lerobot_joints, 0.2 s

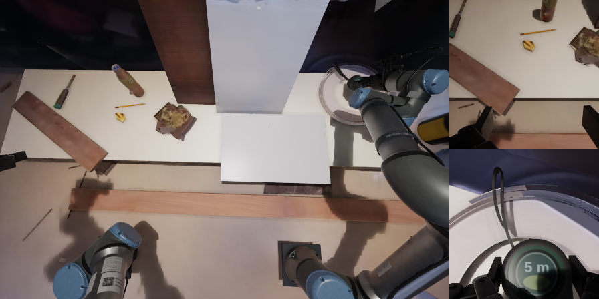R joints -106 -141 -72 -28 110 -32, 822 -680 62, 54 21 -82, 36 -93 0, 68. L joints -44 -54 -111 -85 71 41, 373 469 415, 46 1 -89, 1 -100 0, 88. Camera 310 -87 842, 21 3 -98, 3 -100 -2
{"right_j1.pos": -105.9, "right_j2.pos": -140.6, "right_j3.pos": -72.0, "right_j4.pos": -28.1, "right_j5.pos": 110.3, "right_j6.pos": -32.5, "right_grip.pos": 78, "left_j1.pos": -44.4, "left_j2.pos": -54.1, "left_j3.pos": -110.9, "left_j4.pos": -84.6, "left_j5.pos": 71.2, "left_j6.pos": 40.7, "left_grip.pos": 100}

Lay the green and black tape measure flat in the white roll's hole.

{"right_j1.pos": -105.7, "right_j2.pos": -141.8, "right_j3.pos": -72.1, "right_j4.pos": -26.7, "right_j5.pos": 110.2, "right_j6.pos": -32.3, "right_grip.pos": 32, "left_j1.pos": -44.4, "left_j2.pos": -54.1, "left_j3.pos": -110.9, "left_j4.pos": -84.6, "left_j5.pos": 71.2, "left_j6.pos": 40.7, "left_grip.pos": 100}
